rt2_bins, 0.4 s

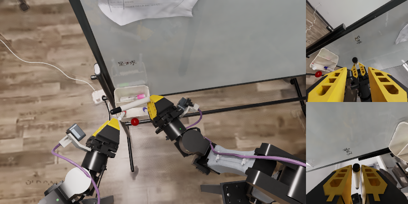R 301 -3 1131, 87 50 4, -13 31 -94, 16. L 232 121 1181, 90 -43 -8, -12 -42 90, 41. Camera 61 23 1914, 29 -3 -96, -11 -99 0

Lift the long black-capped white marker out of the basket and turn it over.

0 128 127 128 128 128 127 255 141 121 124 129 129 126 145
